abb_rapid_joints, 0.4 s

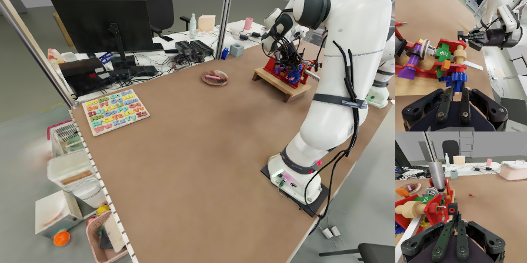R joints 66 -14 4 -156 -76 125 135, 289 -194 190, 80 -9 -60, -10 -99 1, 9. L joints -3 25 -41 -110 -33 119 62, 338 17 212, -54 -48 -69, -81 8 58, 20. Camera 4 1086 669, 47 -45 -76, -62 -78 7
T_ROB_R: MoveAbsJ [66.1,-13.8,3.7,-156.3,-76.0,125.5,135.3], vmax, fine, tool0;
T_ROB_R: g_MoveTo 9.0;
T_ROB_L: MoveAbsJ [-3.1,25.1,-41.5,-109.8,-33.5,119.0,61.9], vmax, fine, tool0;
T_ROB_L: g_MoveTo 20.2;

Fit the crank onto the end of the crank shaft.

T_ROB_R: MoveAbsJ [66.2,-13.7,3.5,-155.9,-76.4,126.1,135.6], vmax, fine, tool0;
T_ROB_R: g_MoveTo 0.0;
T_ROB_L: g_MoveTo 0.1;
